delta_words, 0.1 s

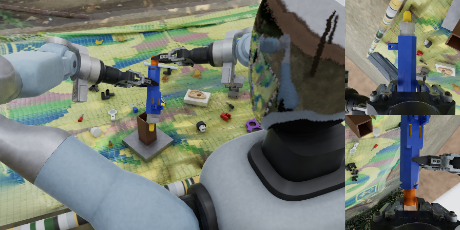R -51 531 860, -92 27 29, -39 -66 -64, 23. L -63 585 804, 79 50 37, -61 55 57, 36. Camera 883, 0 66 75, 100 0 0

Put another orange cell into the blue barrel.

R left 1 down 7 near 7 tipaway 0 close 23 L right 0 tipaway 0 close 36
